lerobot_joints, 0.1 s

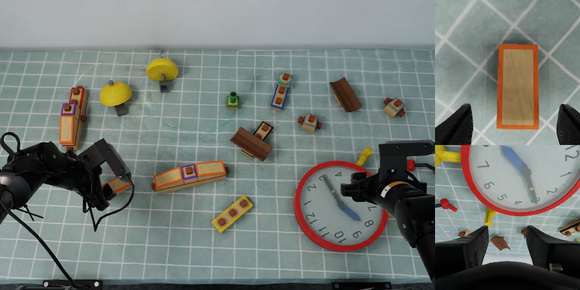R joints 3 55 -30 -7 37 6, 234 -297 138, 52 -2 -85, -2 100 -4, 47. L joints -2 84 -37 -22 41 68, 245 250 58, 15 -20 -97, -80 -60 0, 54. Camera -7 -3 852, 40 0 -92, 1 -100 0
{"right_j1.pos": 2.9, "right_j2.pos": 55.4, "right_j3.pos": -30.1, "right_j4.pos": -6.6, "right_j5.pos": 37.4, "right_j6.pos": 6.4, "right_grip.pos": 47, "left_j1.pos": -1.5, "left_j2.pos": 83.9, "left_j3.pos": -37.1, "left_j4.pos": -21.8, "left_j5.pos": 41.0, "left_j6.pos": 67.6, "left_grip.pos": 55}

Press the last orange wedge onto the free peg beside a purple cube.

{"right_j1.pos": 2.6, "right_j2.pos": 54.5, "right_j3.pos": -30.8, "right_j4.pos": -6.8, "right_j5.pos": 37.4, "right_j6.pos": 6.5, "right_grip.pos": 48, "left_j1.pos": -2.0, "left_j2.pos": 84.2, "left_j3.pos": -36.9, "left_j4.pos": -23.0, "left_j5.pos": 40.4, "left_j6.pos": 68.4, "left_grip.pos": 56}
